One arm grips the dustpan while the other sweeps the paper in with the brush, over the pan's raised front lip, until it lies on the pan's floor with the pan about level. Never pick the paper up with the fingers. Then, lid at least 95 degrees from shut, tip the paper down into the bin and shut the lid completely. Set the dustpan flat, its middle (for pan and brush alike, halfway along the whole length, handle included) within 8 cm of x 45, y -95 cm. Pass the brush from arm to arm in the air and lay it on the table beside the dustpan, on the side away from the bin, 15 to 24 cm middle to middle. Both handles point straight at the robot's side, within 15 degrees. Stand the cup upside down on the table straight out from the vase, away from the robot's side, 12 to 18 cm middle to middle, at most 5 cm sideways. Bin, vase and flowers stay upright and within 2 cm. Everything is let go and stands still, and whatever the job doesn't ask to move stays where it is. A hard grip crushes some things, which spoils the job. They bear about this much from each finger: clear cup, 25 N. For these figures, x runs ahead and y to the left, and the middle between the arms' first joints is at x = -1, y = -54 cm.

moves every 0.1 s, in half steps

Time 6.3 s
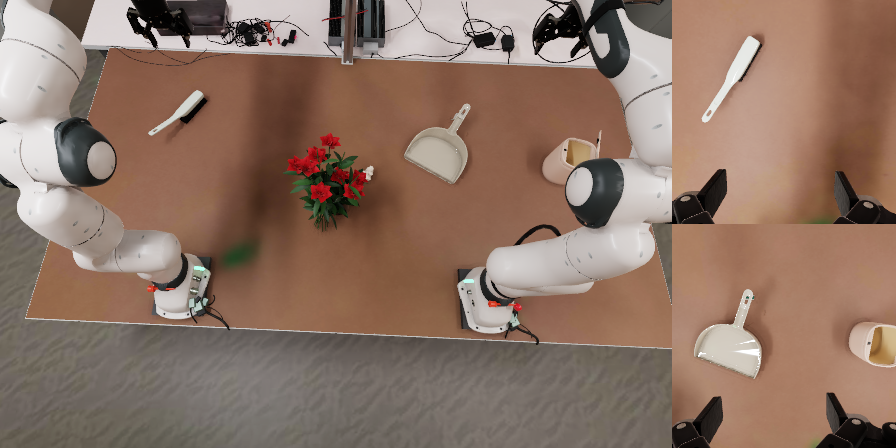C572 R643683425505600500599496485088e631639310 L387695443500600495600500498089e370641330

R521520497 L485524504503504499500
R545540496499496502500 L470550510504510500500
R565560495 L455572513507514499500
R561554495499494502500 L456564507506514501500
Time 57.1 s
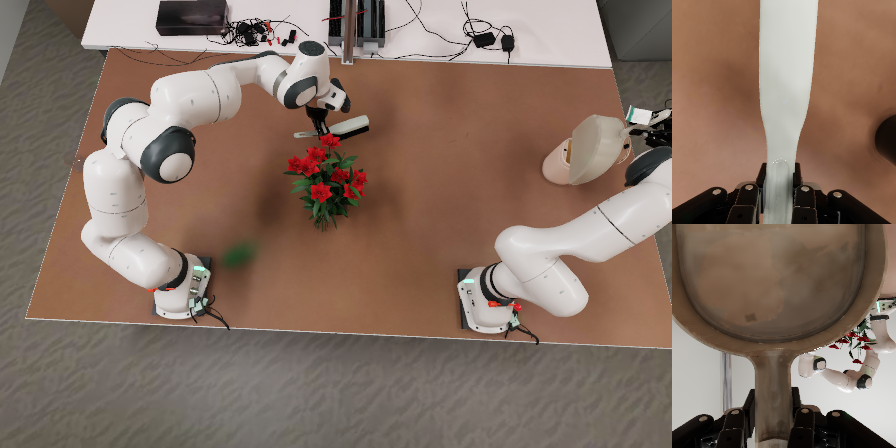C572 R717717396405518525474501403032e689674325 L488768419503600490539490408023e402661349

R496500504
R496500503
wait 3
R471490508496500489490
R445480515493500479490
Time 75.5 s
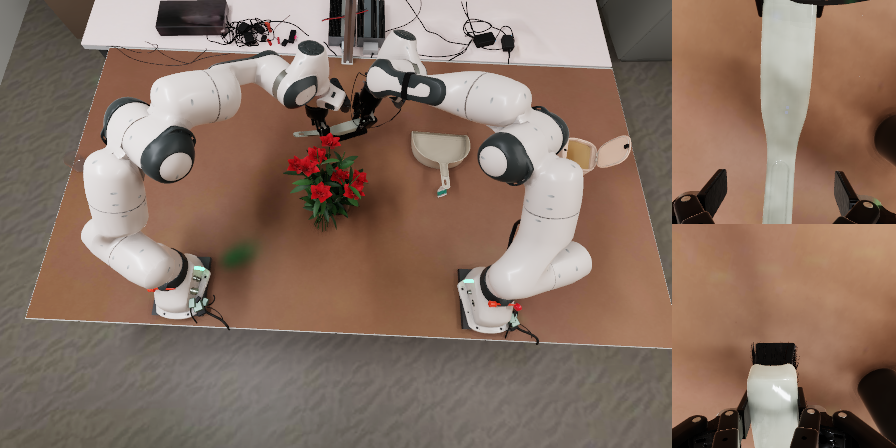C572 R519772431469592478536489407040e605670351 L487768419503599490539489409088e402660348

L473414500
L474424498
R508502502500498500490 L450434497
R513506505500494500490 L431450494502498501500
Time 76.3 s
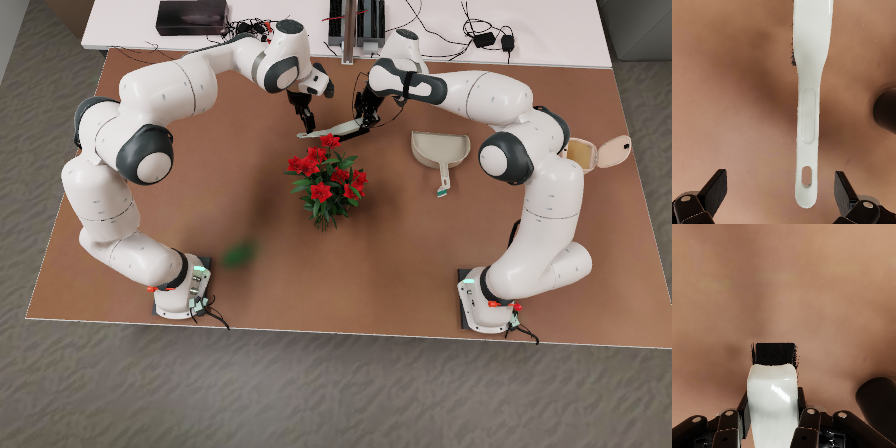C572 R521773432470593478539490408040e605670351 L475755421503599489541489410088e394653344

R550532516501474498490 L411502489504496500500
R553536520503472499490 L411504489507494499500
R554538521503466499490 L409504490507494499500
R563542523502460501490 L397504491507494499500
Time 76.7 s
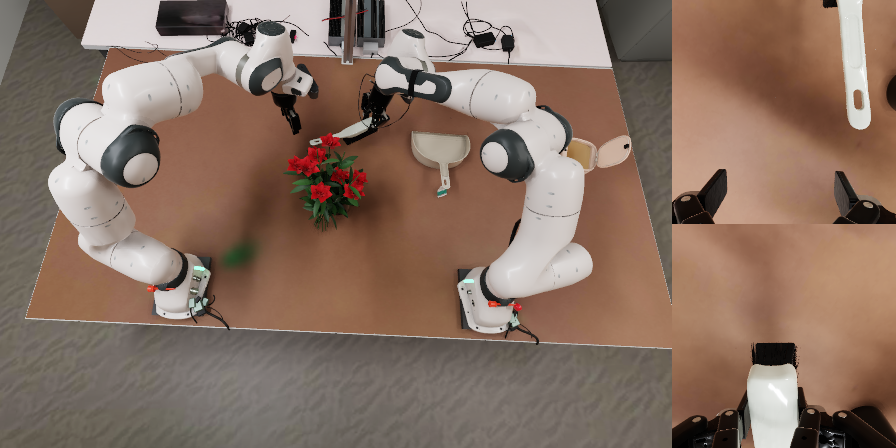C572 R530777434473593475551492414040e608672353 L462756420502599489544489411088e389649340

R550534521500468500490 L412502492507496499500
R550534521502468501490 L410500493507496499500
R551534519502466501490 L406502491507496499500
R556534517502460501490 L399504492507494499500
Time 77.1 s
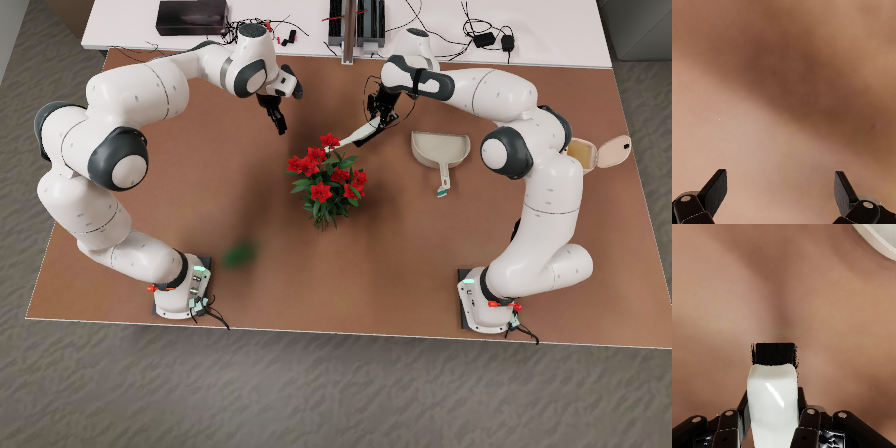C572 R538780436477593473563493423040e610675356 L450757421502599490546490412088e385646336

R545528514500468500490 L417502492505496498500
R542528514501468503490 L413502490505496498500
R543528513501464503490 L409502490505496498500
R548528511501460503490 L400502490507494499500
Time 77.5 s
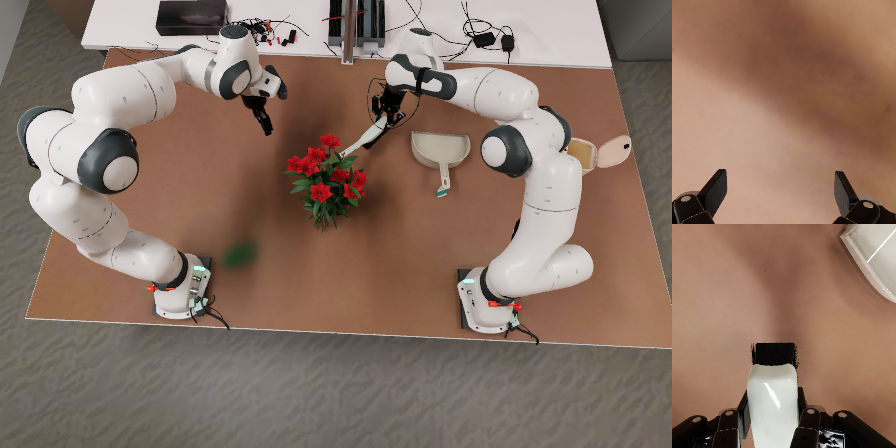C572 R543783437480594471572494431040e611677357 L439758421502599489548490413088e381644333

R538524510500468500490 L418500490507494499500
R536522509499468502490 L415500491508494497500
R535520506501464503490 L411502489508496497500
R538520506501460503490 L401504488507494499500
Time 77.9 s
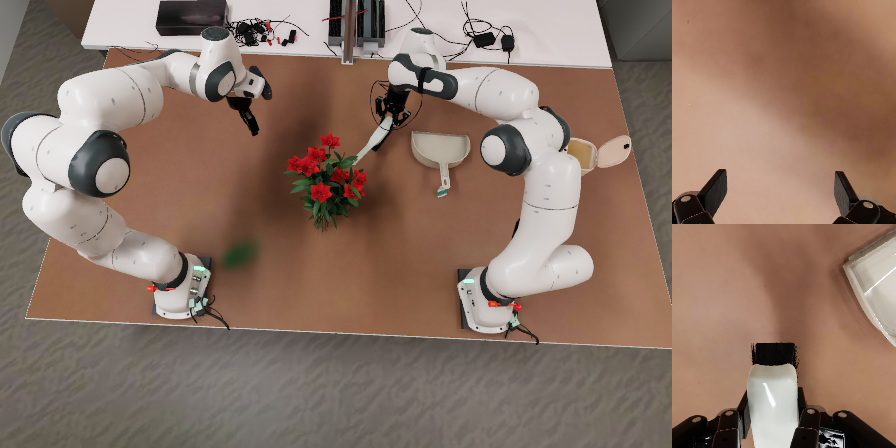C572 R548785438484594469582495442040e612678359 L428759421502600490551491414088e378642329

R530518504501468503490 L419502488507496499500
R526514502499468502490 L417502487507496499500
R525512499499466502490 L414502488507496499500
R525512499499460502490 L403504487507494499500
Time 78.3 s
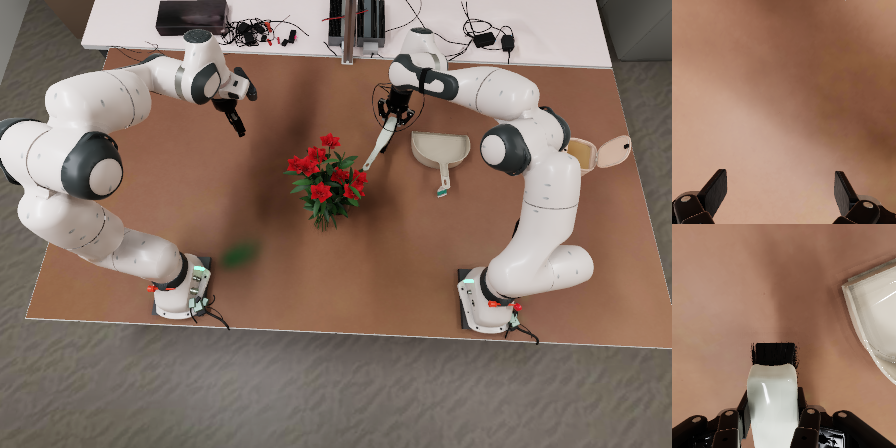C572 R552786438488594468589496455040e612679359 L416760421502600491553491416088e375641326

R518512500499468502490 L420502489505496498500
R514510498500468504490 L416502489507496499500
R512506495500466504490 L414502488507496499500
R513504493500460504490 L405502488507494499500
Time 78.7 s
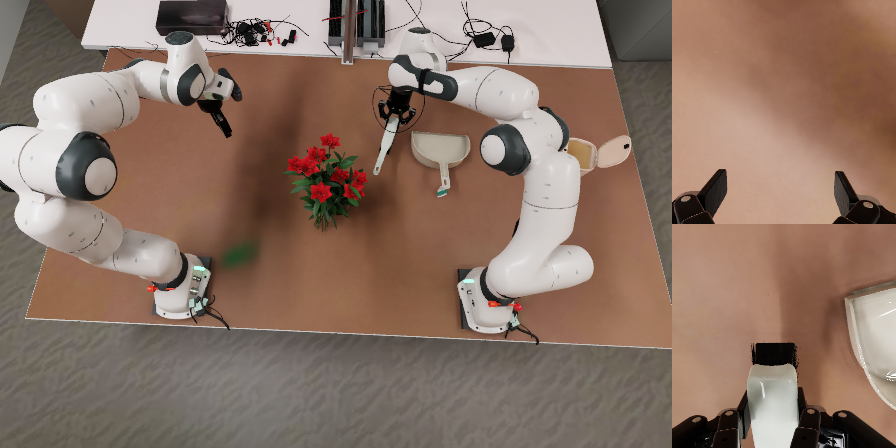C572 R554786437492594468595498470040e612679359 L403762421502600491556491418088e372640324

R511504492498468504490 L421500487507496499500
R506500492498466504490 L417502487507496499500
R505496491498464504490 L415502486507496499500
R504492488499460502490 L403504487509496500500
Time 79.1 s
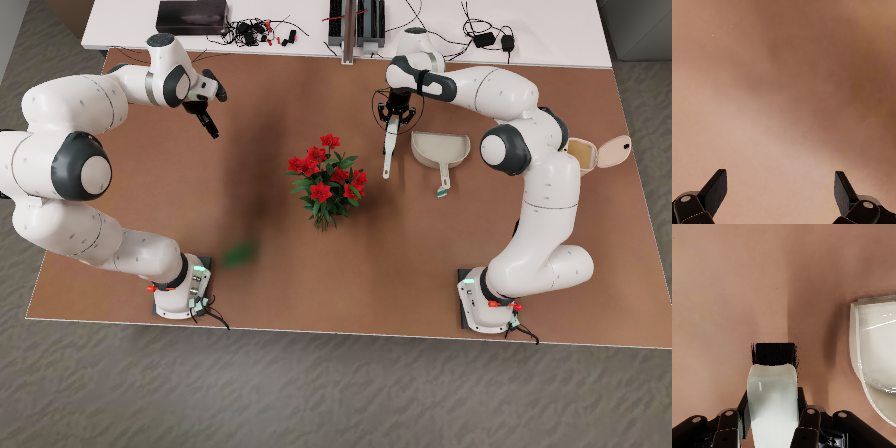C572 R554785435495594467599500485040e612679359 L391763420503600491558491419088e370639322

R505494491499468502490 L421502487509496500500
R504514496497478501490 L418502485508496502500
R508532497498486499490 L416502484508496502500
R509548500498490499490 L404504485508496502500
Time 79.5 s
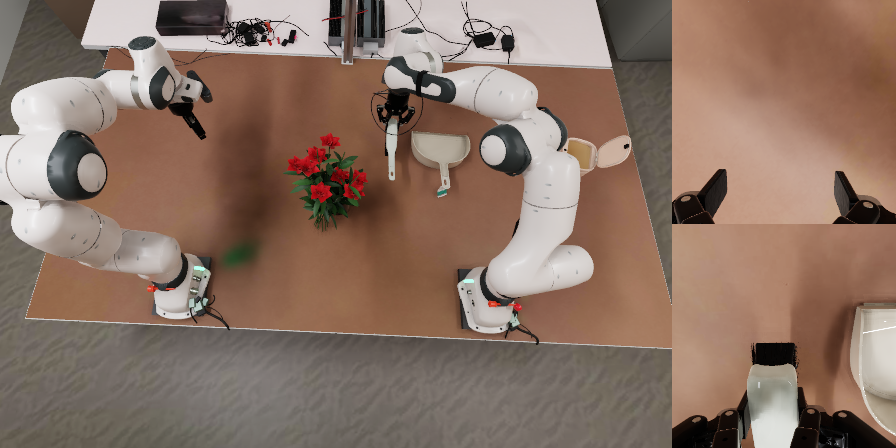C572 R554785435497594467600500493040e611679359 L381764420504600492561492421088e368639321

R506548501498492499490 L420502486508498502500
R505550503500492500490 L415504486507498504500
R504548506502492501490 L413504485507498504500
R504548509502492501490 L403504484507498504500
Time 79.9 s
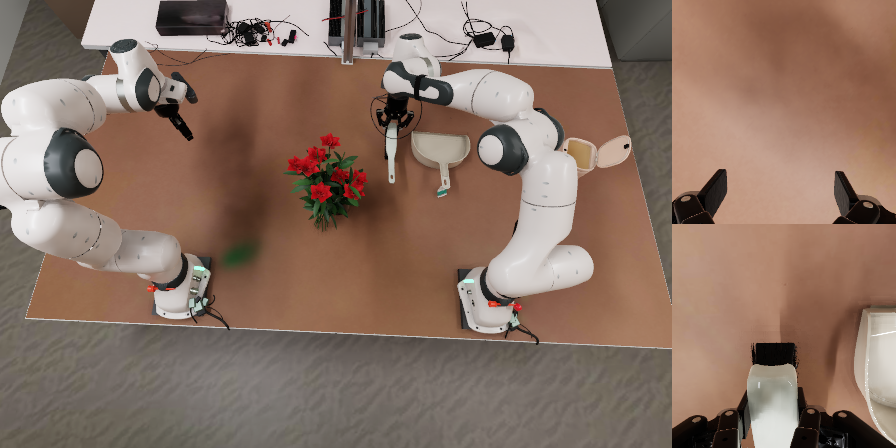C572 R554790434498594466600500493040e611682360 L370765420505600493563492423088e366639321

R505540507502492501490 L420502486506498505500
R505538507503494499490 L413504485506498505500
R504536509503494499490 L412504484506498505500
R505534507503494499490 L402506486506498505500
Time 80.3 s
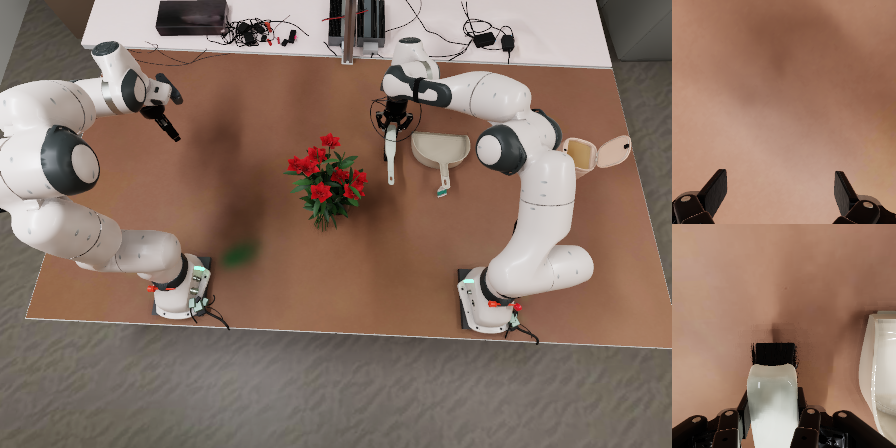C572 R554794434497594466600500493040e611684361 L357766419505600494566492425088e364639320

R505530507503494499490 L420506486506498505500
R505530507503494499490 L415508486506498505500
R505528507503492499490 L412512487505498507500
R505530507503492499490 L401514488504498506500
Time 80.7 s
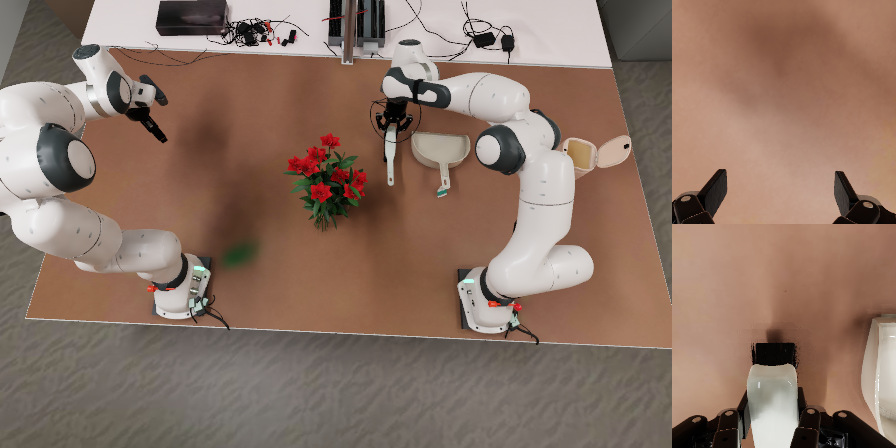C572 R554796434497594466600500493040e611684362 L345767418505600495568493427088e362639320

R504526506503492499490 L419514488504500506500
R504526506503492499490 L415516491504500506500
R504526506503492499490 L411516495504498506500
R504526506503492499490 L400516494504498506500
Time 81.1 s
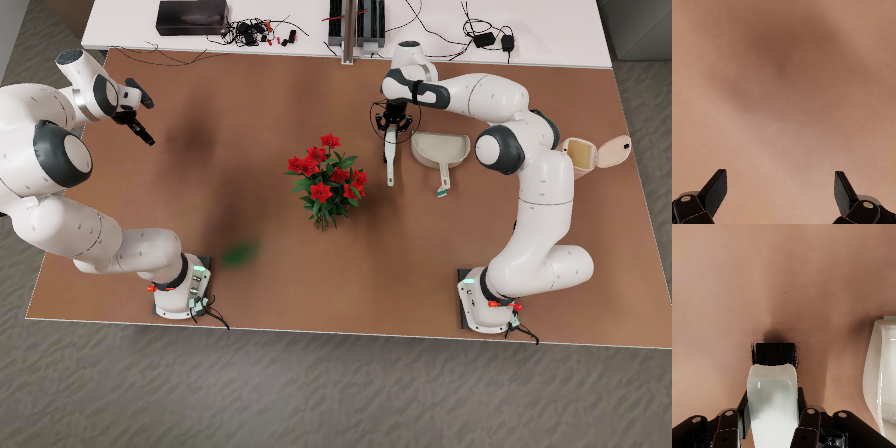C572 R554797434497594466600500493040e611685362 L334768416505600496570494428088e361639321

R504524506501492498490 L416514498504498506500
R504522506501492498490 L413512499502498505500
R505520507503492499490 L410512501502498505500
R504516509503492499490 L401514501502498505500
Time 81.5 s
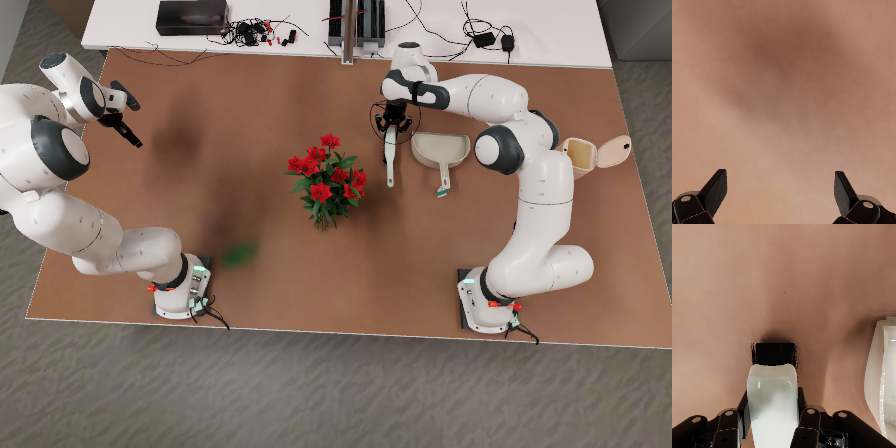C572 R554798433497594465600500493040e611686362 L324770415504600497571494430088e359640323

R504516509503494499490 L417512501502498505500
R503514508503494499535 L414514501502496505500
R499512506500496500535 L412514501503496504500
R500508504500498500535 L401516501504496504500
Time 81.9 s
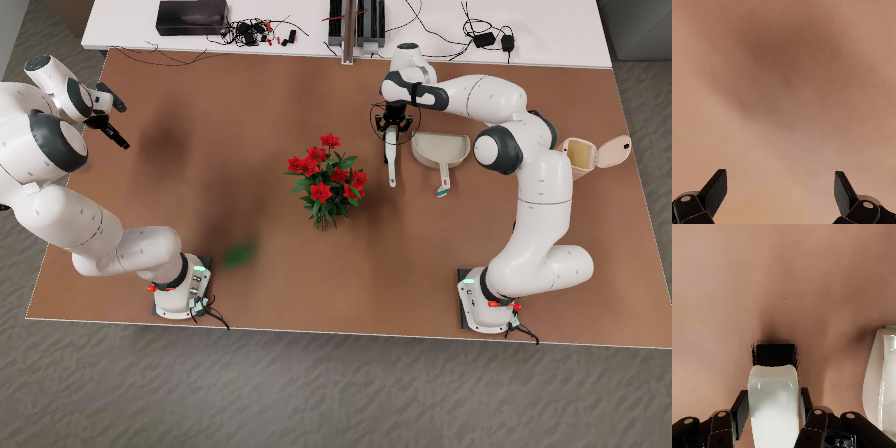C572 R555799434499594466600500496055e611687362 L310771414503600496573495432088e356641327

R499506502500500500527 L419514501504498504500
R500502500500500500514 L417514501503496504500
L416514502503496504500
R501496498 L405514501504494502500
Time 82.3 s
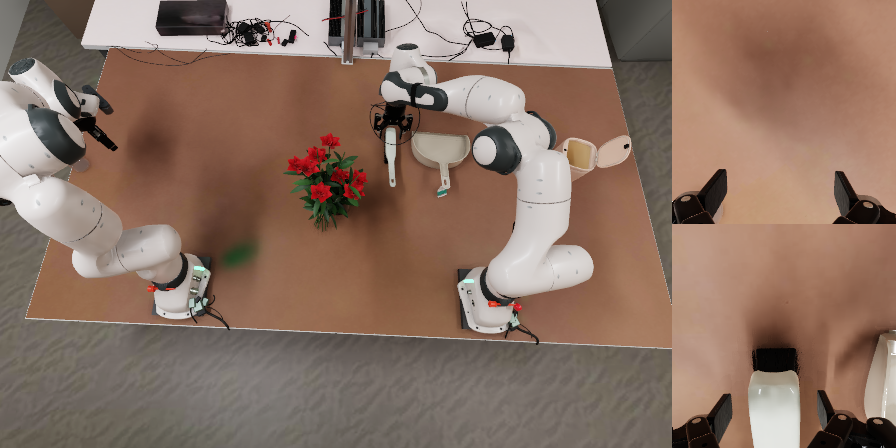C572 R555800435499594466600500497075e610687363 L300773413502600497575496434088e354643330

R501496498 L420512502
L415512500
L411512498503496504500
L403512498503494504500
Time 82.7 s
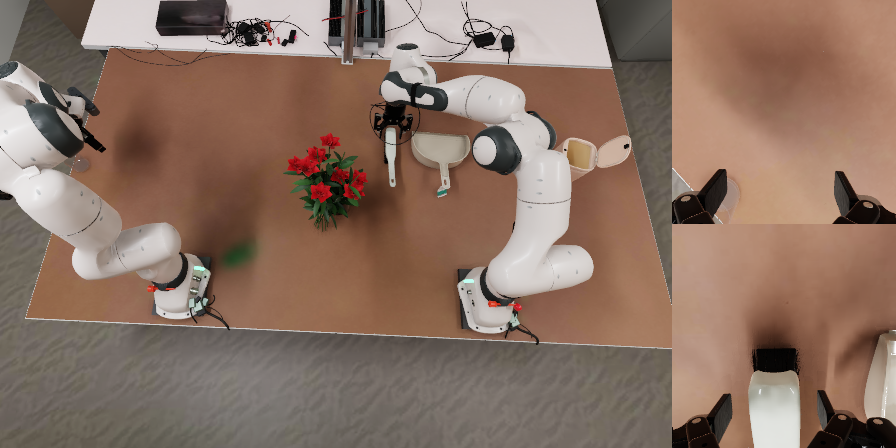C572 R555800435499594466600500497075e610687363 L287774413502600498577497436088e350645334

L420510498
R501468503 L417512496
R504440506 L412512496501496503500
R504412509 L402512495501494503500
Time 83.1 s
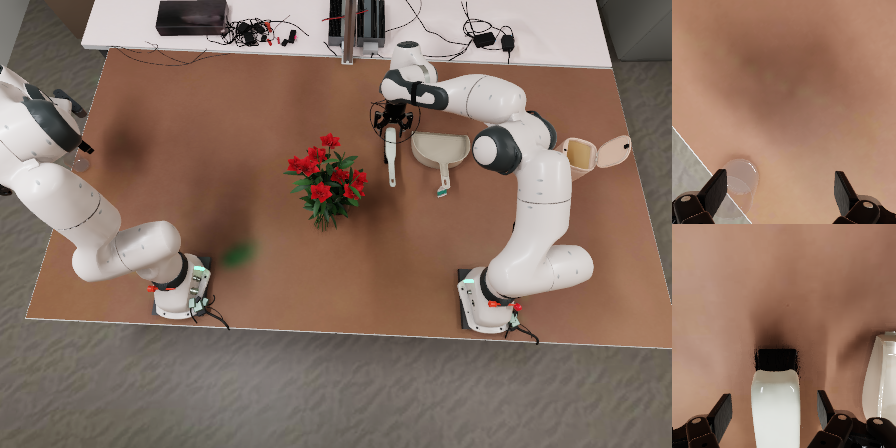C572 R555797436499595467600500497075e610687362 L276776412502600499579498438088e346648338

R505420503 L420510495
R520424496 L416514493
R534434490497502501500 L413516494499496502500
R547438488 L409518494
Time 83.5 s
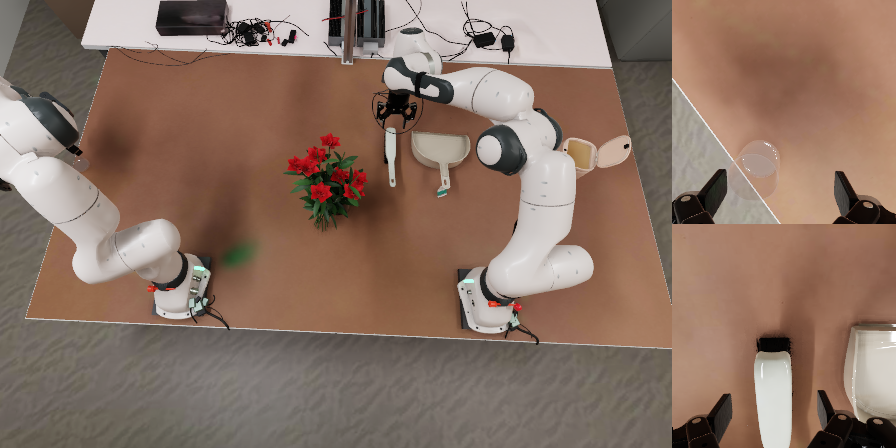C572 R557787439500595469600499497075e611682360 L264778411501600500580499440088e341652342

R572446482497506501500 L420538493499496502500
R590454474497506501500 L437558495
R602462466499506502500 L456574498
R576472465498506504500 L470558503
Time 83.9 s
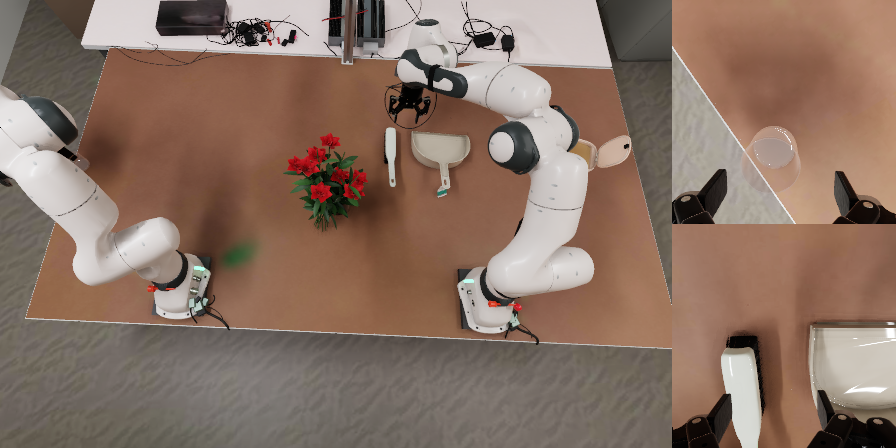C572 R568780440500595470600498495075e616676358 L257786409502600499581497442088e336657347

R574474464500506504460 L479536507
R573474463500508504460 L483512507
R582472463500508504460 L486496506
R563476464499506506460 L487490504
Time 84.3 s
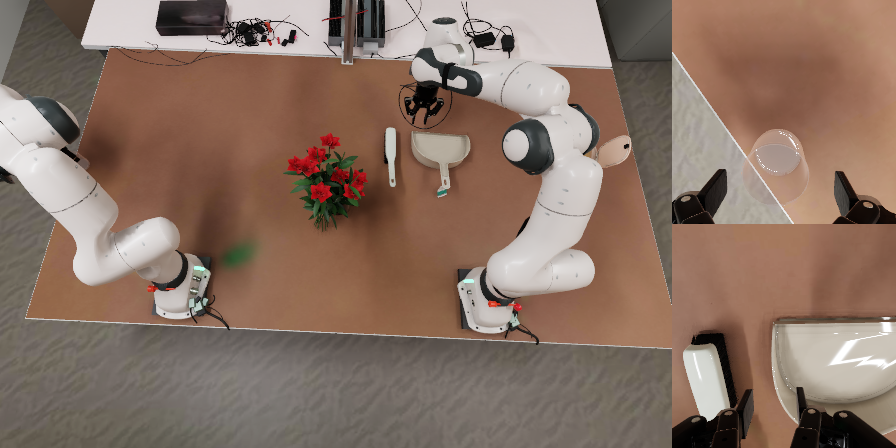C572 R579778439501596471600497494041e621670355 L255789410502600498581497442088e335660349

R567474464501508507460 L490492502
R569474465502508505468 L495496497
R574474464502508505484 L500498496
R560476465501506507500 L502498496
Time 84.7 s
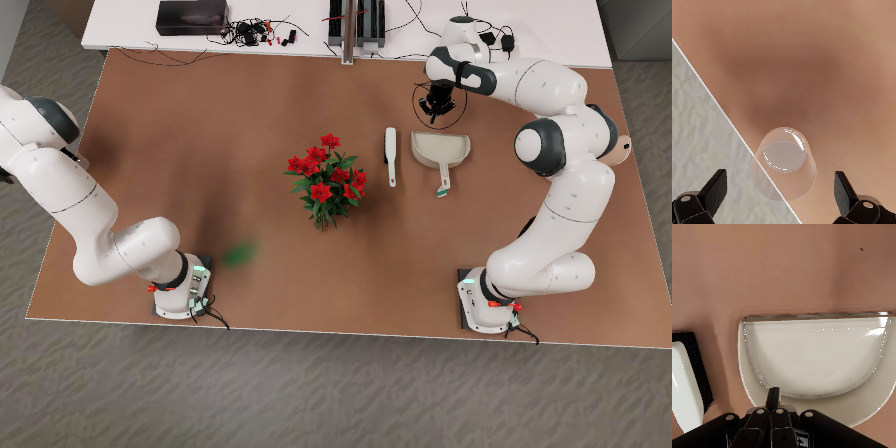C572 R591774437501596472600497492000e625664351 L254789411501600499581499441088e335660349

R553478466501506507500 L503500495
R544480471501506507500 L503500495
R537482472501506507500 L503500495
R531484473501506507500 L503500495
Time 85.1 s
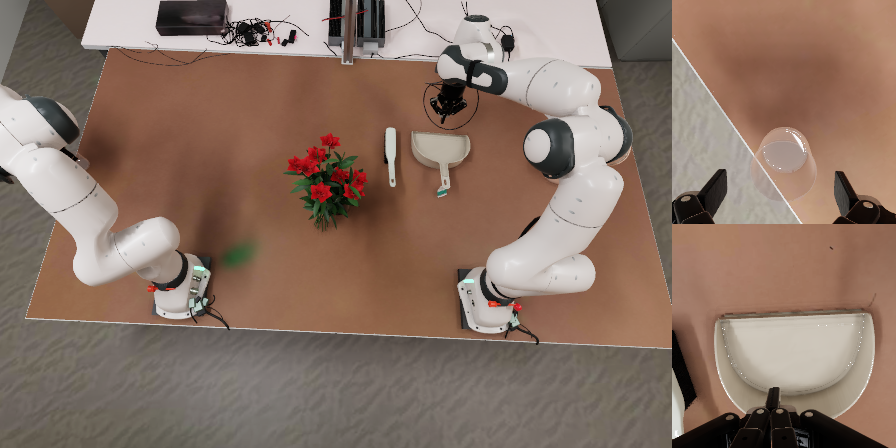C572 R599772436500596473599497490000e628660347 L254789411501600499581499441088e335660349

R526486475501506507500 L504500496
R519488476501506507500 L504500497
R516490477501506507500 L504498497
R513490478501506507500 L503498499
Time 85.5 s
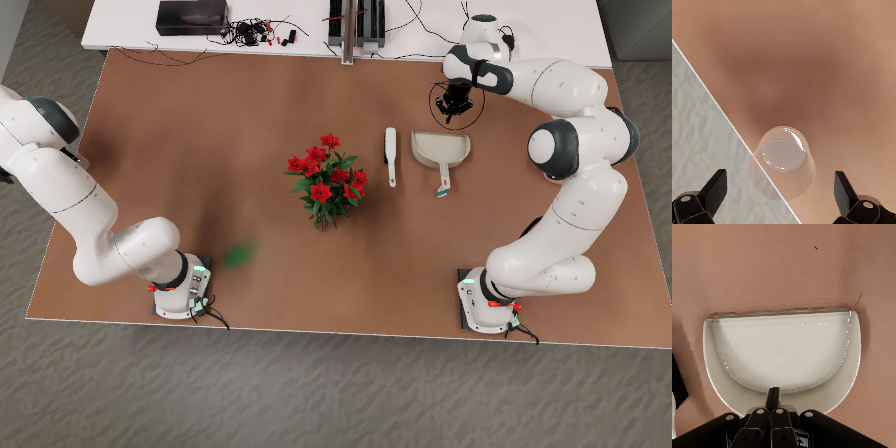C572 R603771435500596474599497490000e629659346 L254789410501600499581499441088e335660349

R513490478501506507500 L503496499
R513490478501504507500
R508492479501504507500
R504492479501504507500
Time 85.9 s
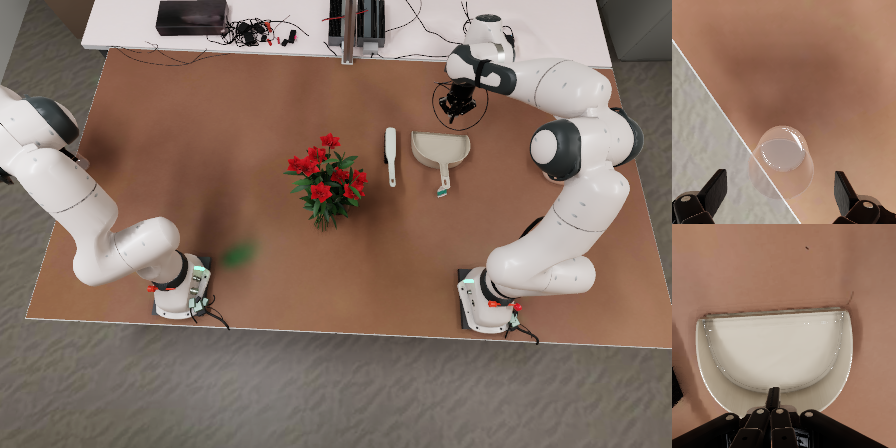C572 R605770434500597474599497489000e630658345 L254788410501600500581499442088e335659348

R498494481501504507500
R496496482500504509500
R496496482500504509500
R496496482500504509500
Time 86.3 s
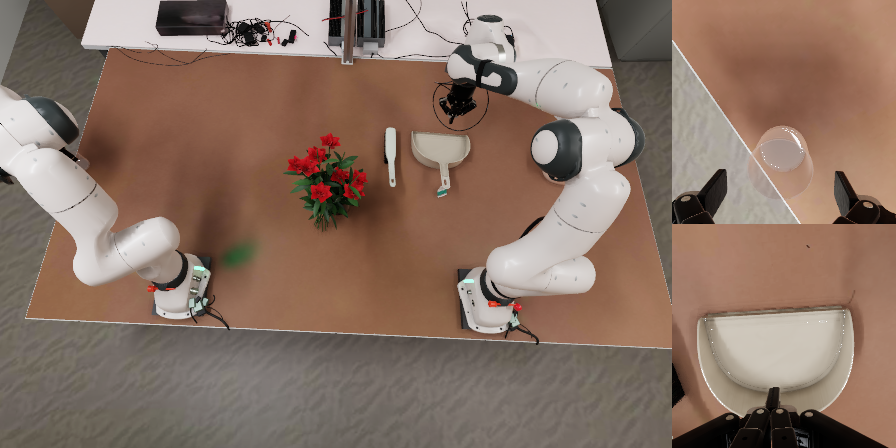C572 R605770434499597474599498489000e630657344 L254788410501600500581499441088e335659348

R499494484500504504500
R499494488
R497496492
R495498497
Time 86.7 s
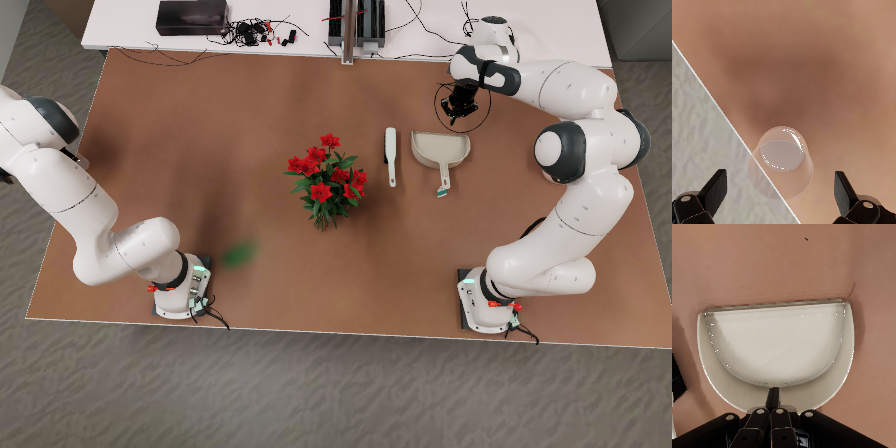C572 R606769432497597474599500487000e630656342 L254788410501600499581499441088e335659349

R496502500
R496502503
R496502504
R497502505
R497502505
R498502504
R500502504
R500502504
R500502504
R500502504
R500502504
R500502504
R500502504
R500502504
R500502504
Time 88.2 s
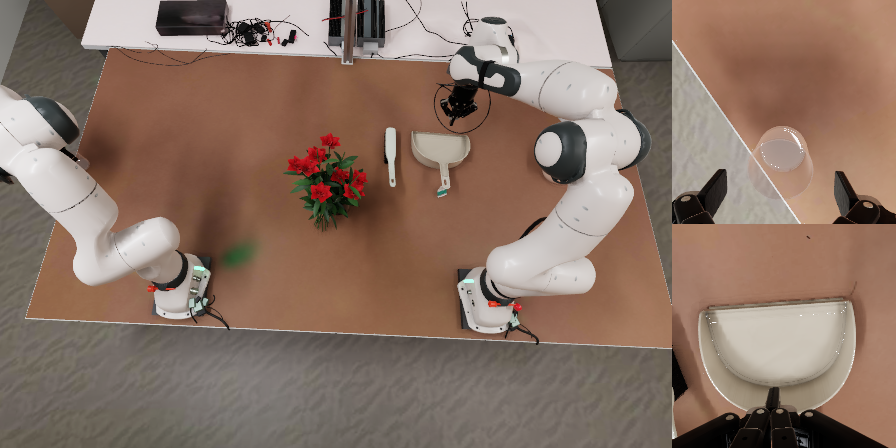C572 R605769432497597474599500487000e630655342 L254788410501600499581499441088e335659349

R500502504
hold
hold
hold
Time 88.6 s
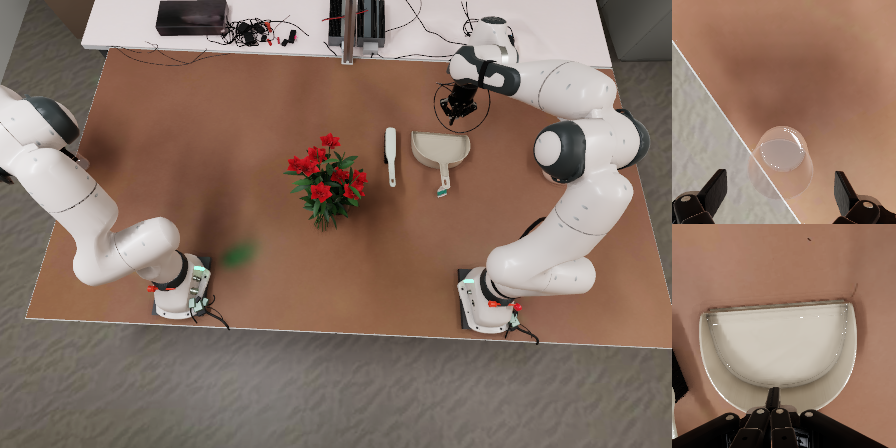C572 R605770432497597474599500487000e630656342 L254788410501600499581499441088e335659349

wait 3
R530492495502500501500 L496518498
R558484491 L495534497
R577480490503502499500 L493544496
R593472484 L492550498
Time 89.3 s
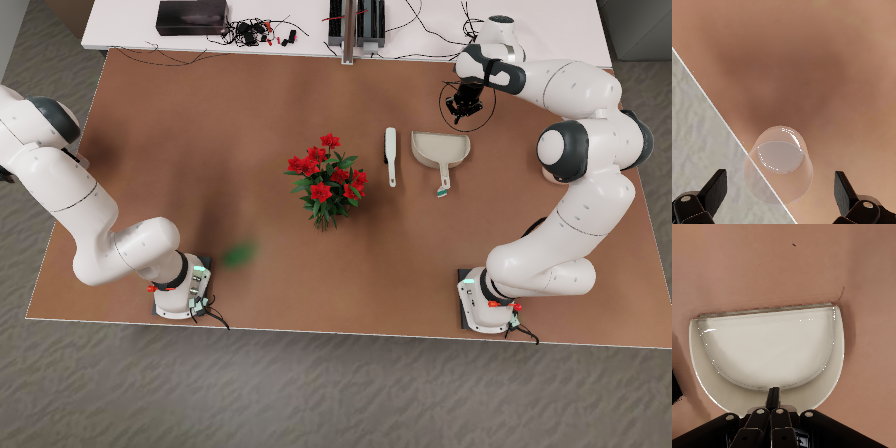C572 R610769433496597475599500485000e632656342 L254791409500600498581499441088e334660350

R599468476505500498500 L493548501
R594468469 L494542504
R596468461505498498500 L497534505
R595468458 L496528507
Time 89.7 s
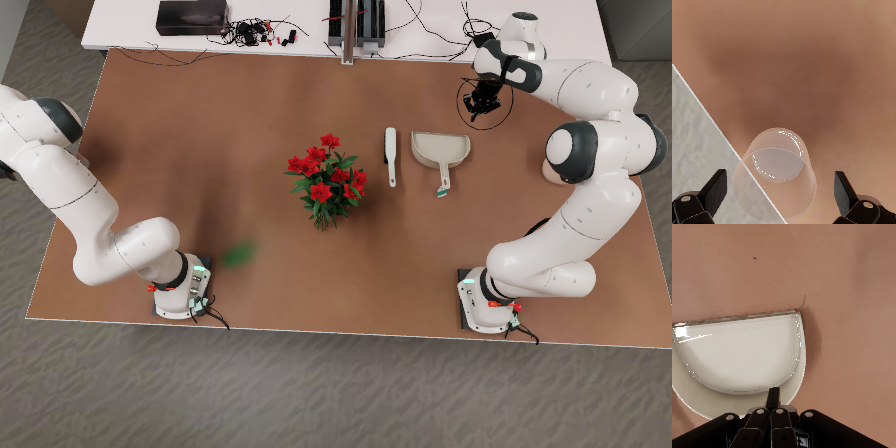C572 R625766433496597477598500482000e636654339 L254798408500600497581499442088e333664352

R588470459505498498500 L497522510
R590470460 L497518510
R590470460505498498500 L495514509
R584472462504498500500 L495512509
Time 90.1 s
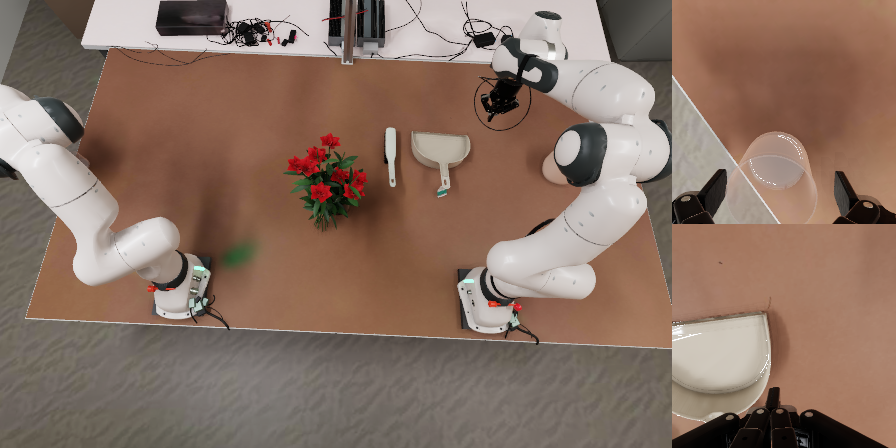C572 R639762431496598478598500481000e638651335 L254801408500600497581499442088e333665353

R587472461507500499500 L495508509
R590472460507500499500 L495504509
R582474461507498499500 L495500509
R585474460507498499500 L495500509505500498474
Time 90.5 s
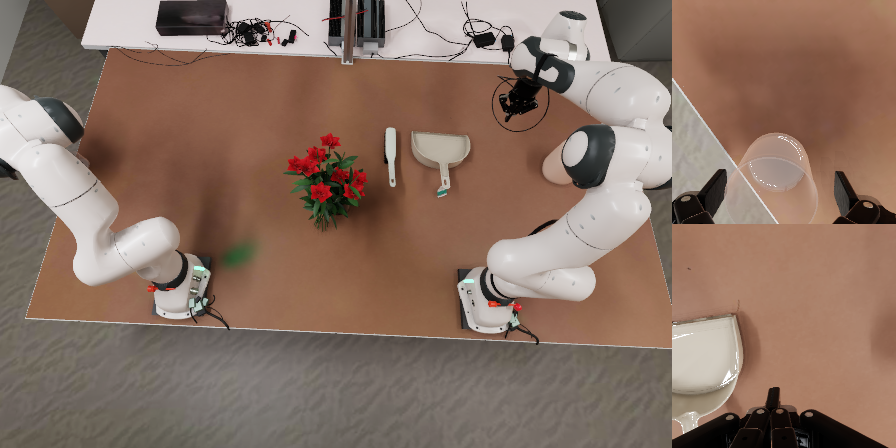C572 R652759429496598480598499479000e641649332 L254801408500600498581499442088e332665353

R587474461507498499500 L495500509505500498474
R582476463507500499500 L496498507503500499475
R584474462507500499500 L496498507503500499491
R586474463507500499500 L498498508
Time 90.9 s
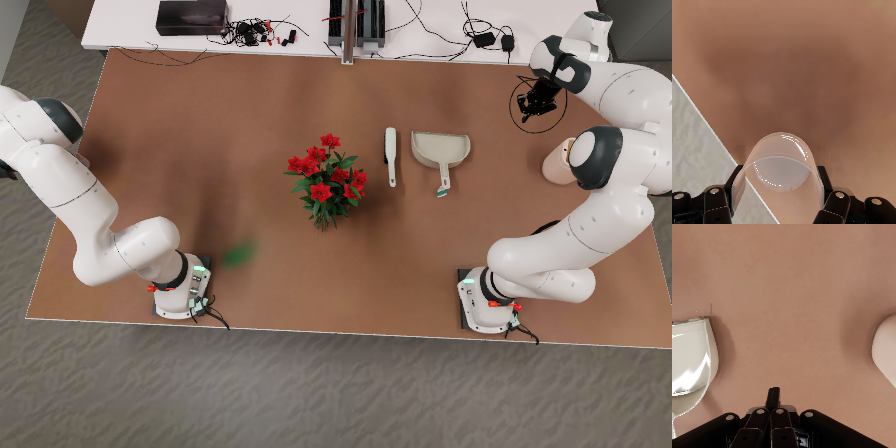C572 R663757426496598482597499477000e643648330 L254801408500600498581499442063e332665353

R579476464507498499500 L498498508
R582474463507498499500 L499498506
R583474464509498500500 L498498504
R579474464509498500500
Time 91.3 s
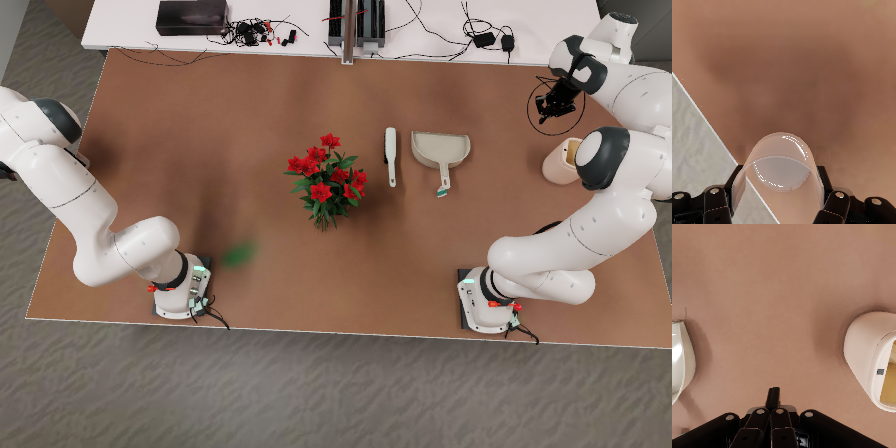C572 R678754423496599484597499475000e645647327 L254801409500600499581499442062e331665353

R582474465509500500500
R583472464507500499500
R577472467507500499500
R578472470509500500500
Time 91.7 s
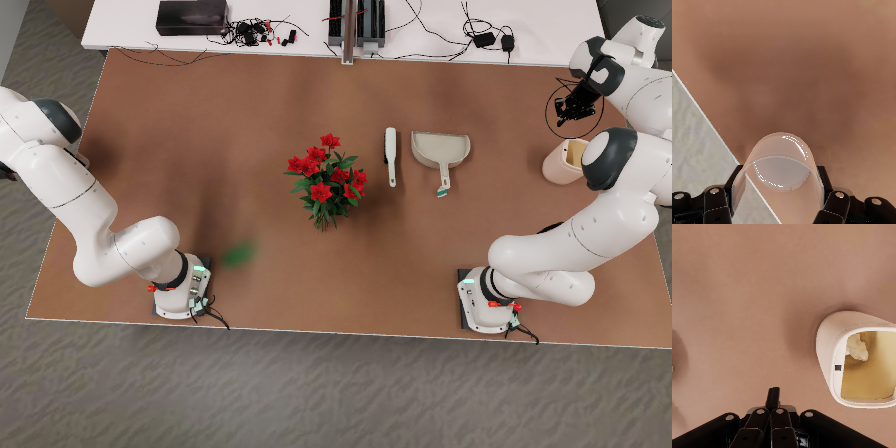C572 R691751419497599486596499473000e647647325 L253801409500600499581500442062e331665353

R581470472509500500500
R578470474509498500500
R582470474509498500500
R582470474509500500500
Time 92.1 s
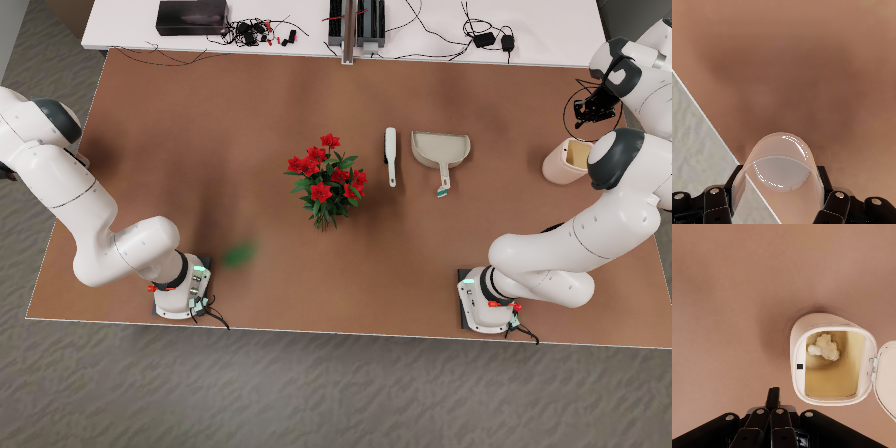C572 R704748415498599488596499471000e650646323 L253801409500600499581500442062e331665353

R577472476509500500500
R579472477509500500500
R582474479508500502500
R579476482508500502500
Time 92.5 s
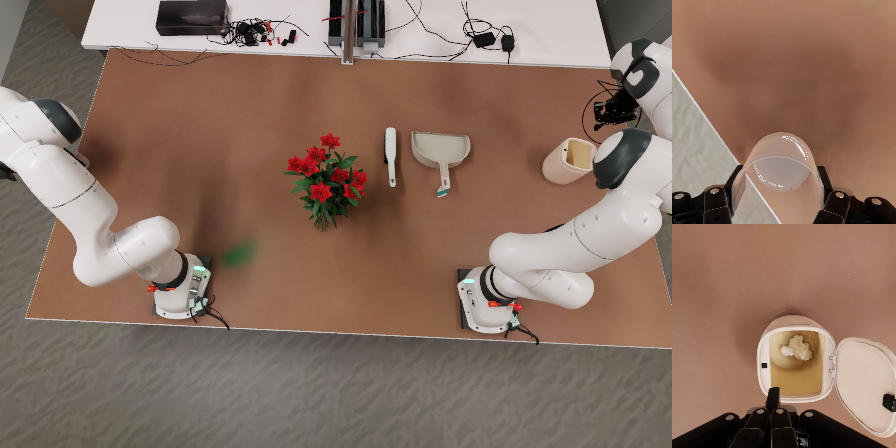C572 R716745411499600491595498469000e652647322 L253801409500600499581500442062e331665353

R581478481508500502500
R584480480508500502500
R579482482507500504500
R583482482507500504500
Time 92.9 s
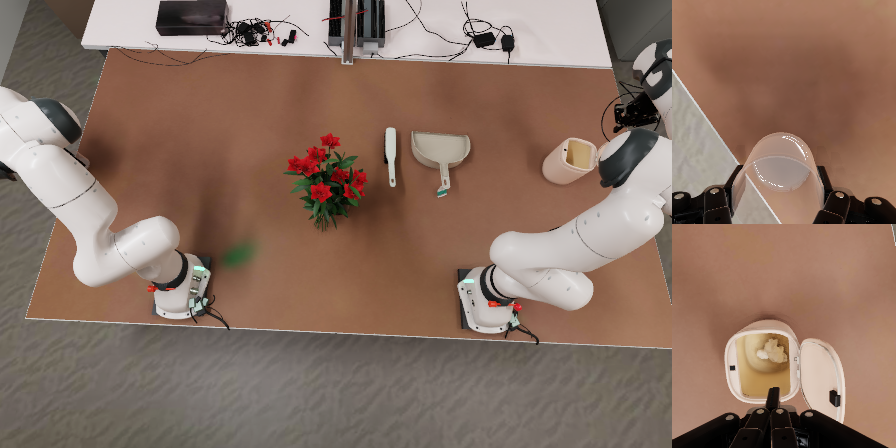C572 R727742408500600494594498467000e655647322 L253801409500600499581500442062e331665353

R585482482507500504500
R581482482505500503500
R578496479505500503500
R571508480505500503500
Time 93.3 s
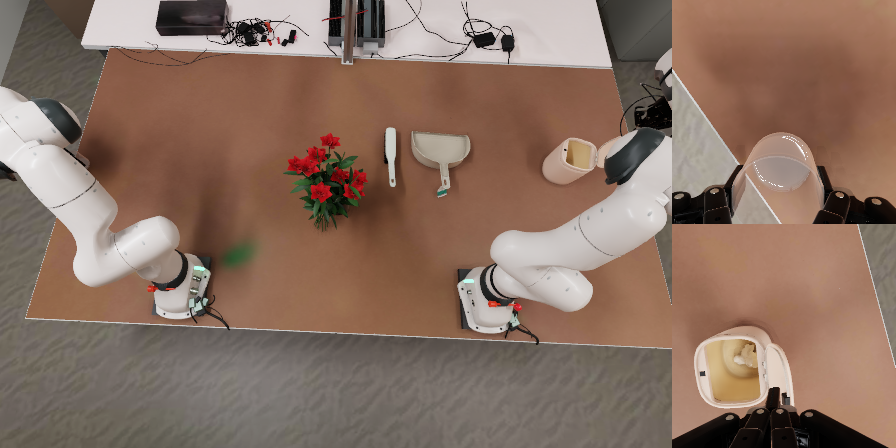C572 R742740404501600496594498465000e659649322 L253801409500600499581500442062e331665353

R556512483504498504500
R537524489504498504500
R522530496504496502500
R513532500504496502500
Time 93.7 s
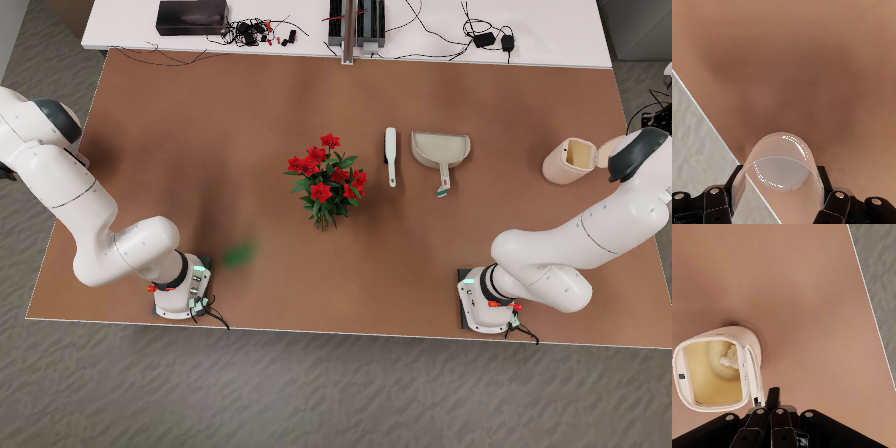C572 R747743401500600497593499463000e663651323 L253801409500600499581500442062e331665353

R508530502504496500500
R507526499504496500500
R506522496504496500500
R504520493504496502500
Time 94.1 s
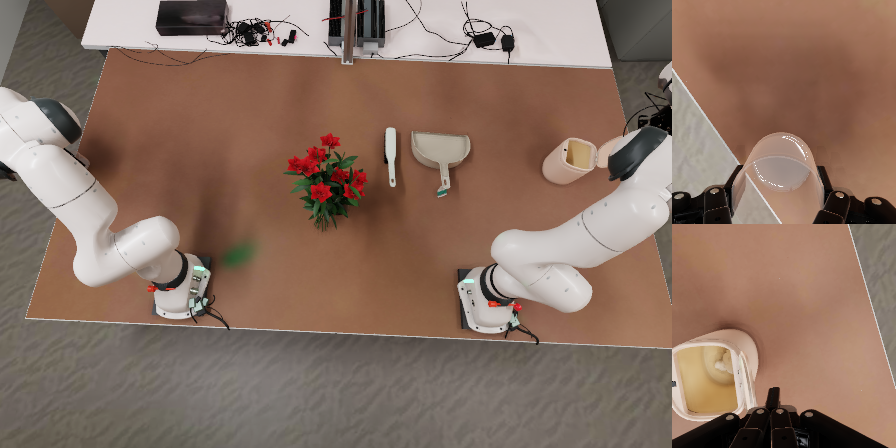C572 R749748401500600496593499463000e664653325 L253801409500600499581500442062e331665353

R503520490504496502500
R503520490505494503500
R502516492506494501500
R499512493506496501500
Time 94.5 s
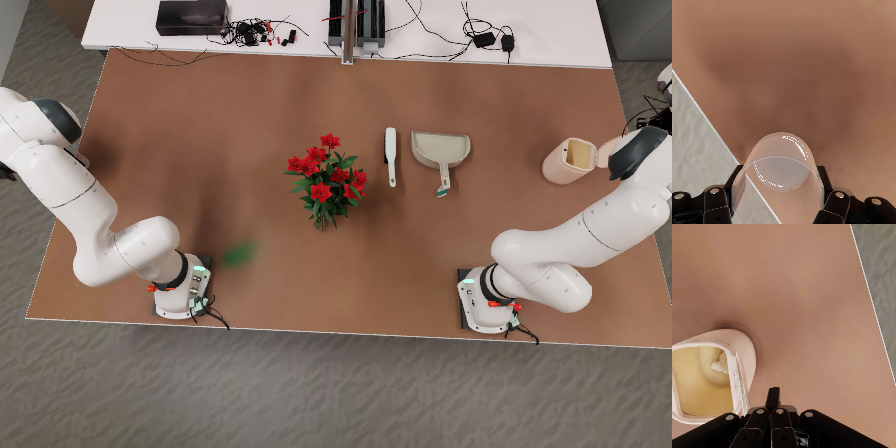C572 R749750401499600496593499464000e665653325 L253801409500600499581499442062e331665353

R496506494504496500500
R496502496504496500500
R496500496504496500500
R496500496504496500500
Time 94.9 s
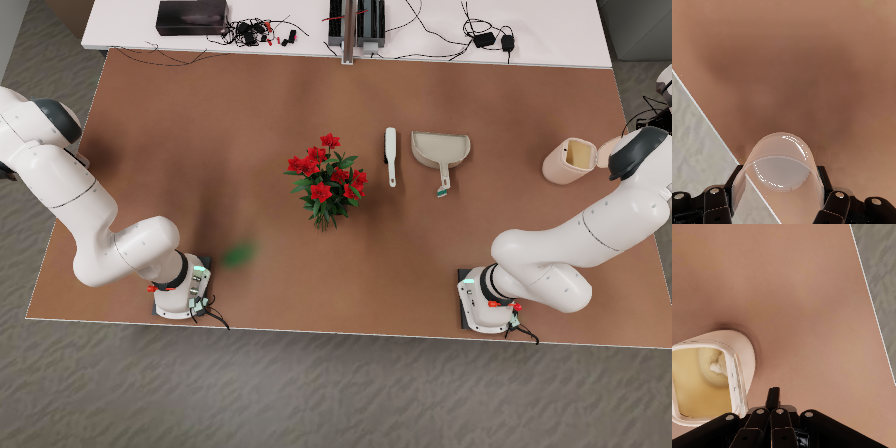C572 R750751401500600497593499464000e665653325 L253801409500600499581499442062e331665353

R495500493
R495498493
R492494494
R490492497
